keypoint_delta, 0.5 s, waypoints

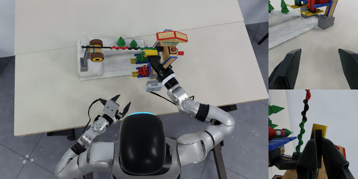R 69 811 379, -59 -4 80, 9 -100 2, 8. L -46 935 254, 57 27 78, 82 -3 -58, 52. Camera 1013, 0 95 31, 100 0 0

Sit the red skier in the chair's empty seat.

R495500538502494501500509501 L500500500504500497497500502
